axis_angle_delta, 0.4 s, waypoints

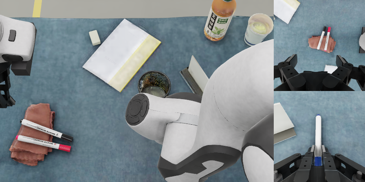R 263 -201 27, -3 -56 -83, -100 -3 6, 13. L 334 237 305, 0 -1 -100, -100 3 0, 85. Camera 20 -17 1004, 38 0 -92, -1 -100 0

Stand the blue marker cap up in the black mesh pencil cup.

right position: 1.8 7.2 13.5; rotation: 0.98 0.05 0.19 25.9; gripper: 0.0
